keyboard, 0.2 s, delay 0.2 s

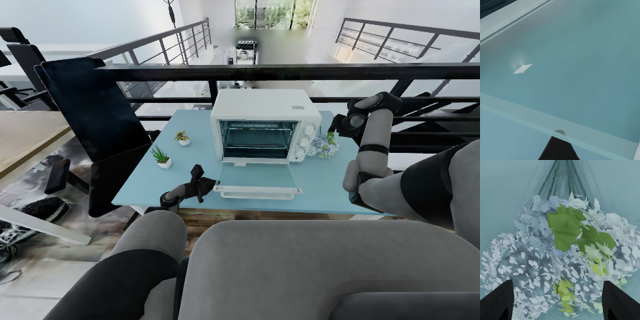R 443 406 553, 5 83 55, 92 17 -35, 49. L -99 503 338, 84 28 47, 49 -2 -87, 0. Base. Camera 555, -1 73 68, 100 1 0

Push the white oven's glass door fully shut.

R> x1 L> d4 r31 w20 i3 q3 l4
